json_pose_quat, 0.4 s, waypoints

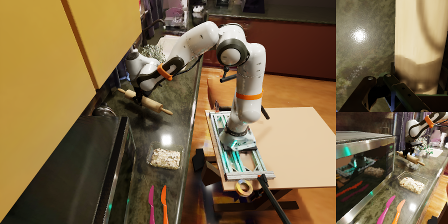R 554 -186 62, -5 -11 -99, 55 83 -12, 60. Camera 420 647 841, -2 -69 -73, -100 3 0
{"arm": {"position": [0.554, -0.186, 0.062], "rotation": [0.008, -0.287, -0.956, 0.059], "gripper": 0.060}}

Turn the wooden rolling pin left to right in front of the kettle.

{"arm": {"position": [0.557, -0.188, 0.062], "rotation": [0.006, -0.542, -0.840, 0.028], "gripper": 0.019}}
